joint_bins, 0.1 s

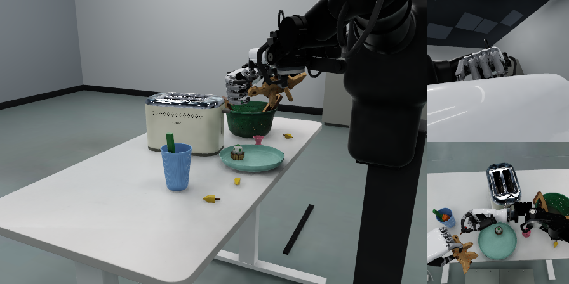R joints 69 -12 11 66 -21 32 8, 323 130 233, -54 71 45, 64 70 -33, 16, tips -45 125 183, -48 165 202, -49 123 148, -68 130 137, -88 137 128. L joints -89 93 27 -133 94 25 -21, 240 136 235, -11 -67 -73, 57 -65 51, 10, tips 37 118 189, 39 166 199, 43 125 148, 65 130 141, 85 134 133. Camera -102 1095 403, 46 -83 -31, -88 -48 0

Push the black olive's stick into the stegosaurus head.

134 133 128 121 122 132 130 0 128 128 128 128 128 128 128 128 128 128 128 128 128 128 128 132 131 133 129 133 141 127 0 128 128 128 128 128 128 128 128 128 128 128 128 128 128 128
